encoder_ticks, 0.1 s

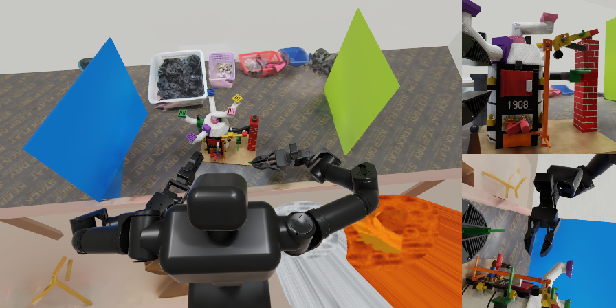R joints 97 -112 -57 -94 -64 -43 52, 368 -147 133, -4 99 -15, 99 6 11, 6. L joints -16 67 -68 -142 -48 46 13, 415 106 141, 89 -46 -1, -1 -1 -100, 31. Camera -167 -34 1178, 49 0 -87, -3 -100 -1
3152,776,1394,975,1318,1554,2638,6,1865,2812,1280,435,1503,2568,2202,31

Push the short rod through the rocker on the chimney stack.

3215,732,1384,983,1252,1476,2603,0,1865,2812,1280,435,1503,2568,2202,32
